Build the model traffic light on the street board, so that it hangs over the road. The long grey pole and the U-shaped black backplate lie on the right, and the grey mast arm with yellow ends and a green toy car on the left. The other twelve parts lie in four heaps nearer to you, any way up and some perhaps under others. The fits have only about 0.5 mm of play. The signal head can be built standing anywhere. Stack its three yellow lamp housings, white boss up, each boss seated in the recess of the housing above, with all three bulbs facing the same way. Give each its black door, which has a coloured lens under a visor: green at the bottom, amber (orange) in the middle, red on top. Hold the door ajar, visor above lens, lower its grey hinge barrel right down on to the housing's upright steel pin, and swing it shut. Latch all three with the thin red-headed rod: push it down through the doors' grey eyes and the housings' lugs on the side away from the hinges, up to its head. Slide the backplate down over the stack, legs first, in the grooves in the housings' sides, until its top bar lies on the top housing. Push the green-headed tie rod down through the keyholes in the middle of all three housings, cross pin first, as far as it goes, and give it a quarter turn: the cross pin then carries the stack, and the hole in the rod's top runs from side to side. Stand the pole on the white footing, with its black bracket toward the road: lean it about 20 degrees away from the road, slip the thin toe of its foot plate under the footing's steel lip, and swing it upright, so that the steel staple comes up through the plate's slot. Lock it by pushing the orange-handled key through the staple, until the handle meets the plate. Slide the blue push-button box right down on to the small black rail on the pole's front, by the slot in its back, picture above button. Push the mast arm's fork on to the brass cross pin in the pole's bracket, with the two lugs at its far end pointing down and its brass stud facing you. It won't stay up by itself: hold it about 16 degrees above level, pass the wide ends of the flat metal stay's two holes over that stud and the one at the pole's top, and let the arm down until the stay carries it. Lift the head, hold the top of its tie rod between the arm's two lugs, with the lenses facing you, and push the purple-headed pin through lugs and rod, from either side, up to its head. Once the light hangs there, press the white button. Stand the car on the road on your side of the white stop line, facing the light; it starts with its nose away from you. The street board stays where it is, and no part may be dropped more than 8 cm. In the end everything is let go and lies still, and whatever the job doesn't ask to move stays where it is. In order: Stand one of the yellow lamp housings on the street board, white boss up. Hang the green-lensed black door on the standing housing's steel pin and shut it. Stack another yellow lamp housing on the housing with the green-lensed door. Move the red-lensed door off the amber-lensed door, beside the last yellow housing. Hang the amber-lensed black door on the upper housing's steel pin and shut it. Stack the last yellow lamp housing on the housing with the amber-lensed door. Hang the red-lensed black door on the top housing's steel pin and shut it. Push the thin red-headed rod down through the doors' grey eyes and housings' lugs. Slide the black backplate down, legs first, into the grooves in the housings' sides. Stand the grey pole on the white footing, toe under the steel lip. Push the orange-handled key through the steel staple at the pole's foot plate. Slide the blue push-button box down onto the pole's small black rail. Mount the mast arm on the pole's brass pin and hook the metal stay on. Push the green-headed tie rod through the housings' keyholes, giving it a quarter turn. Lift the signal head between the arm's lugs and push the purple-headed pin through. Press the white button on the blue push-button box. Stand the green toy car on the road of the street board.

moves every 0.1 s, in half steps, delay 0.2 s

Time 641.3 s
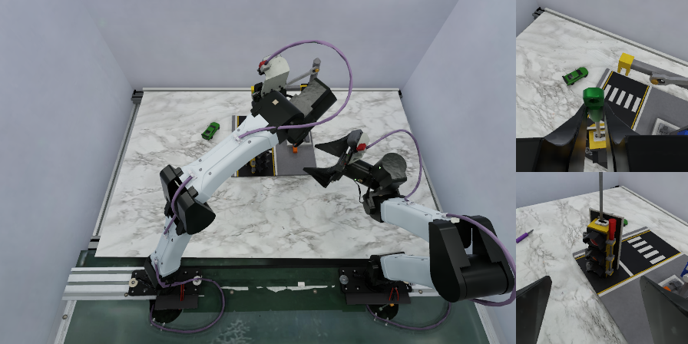C560 R539661354413492548548499588085 L500629379452523585587498550014

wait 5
L503502501
L504504503
L504506503
L504506503
L504508503
L504506503
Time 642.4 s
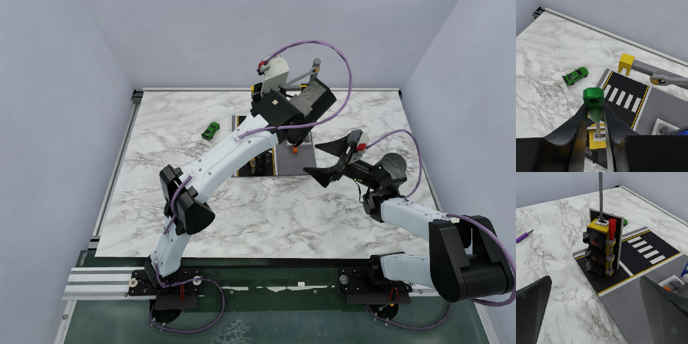C560 R539661354413492548548499588085 L500630379452523585587498550014

L504504503
L504500503
L504500503
L504500503
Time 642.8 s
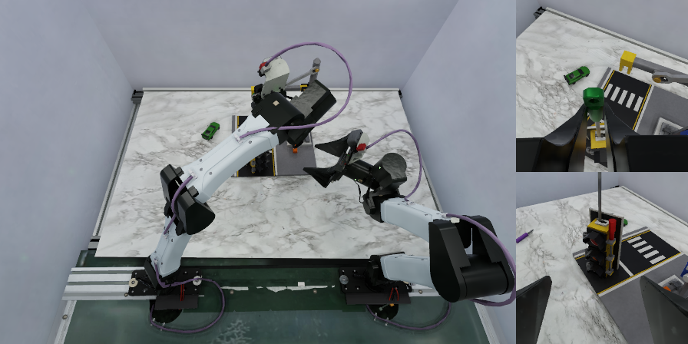C560 R539661354413492548548499588085 L500631379452523585587499550014

hold
hold
hold
hold
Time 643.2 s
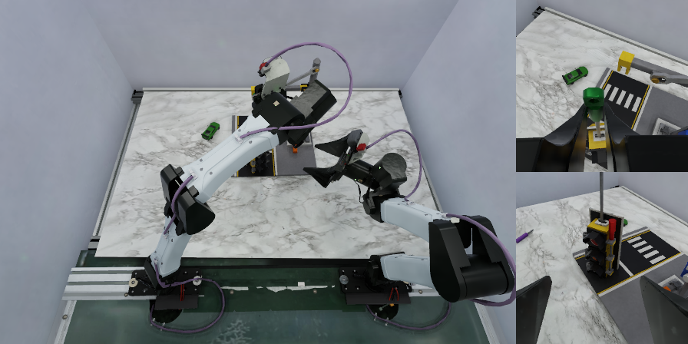C560 R539661354413492548548499588085 L500631379452523585587498550014

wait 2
L500502500
L501504502499502498490
L501506502
L503506501
L503504501
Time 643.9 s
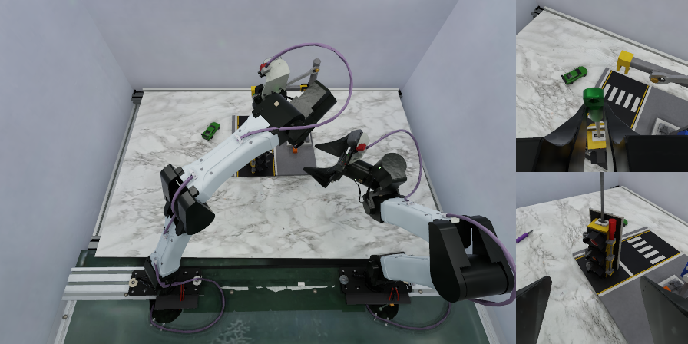C560 R539661354413492548548499588085 L500632379452522585587497550014

L503508501
L504512503
L504514503
L506518504
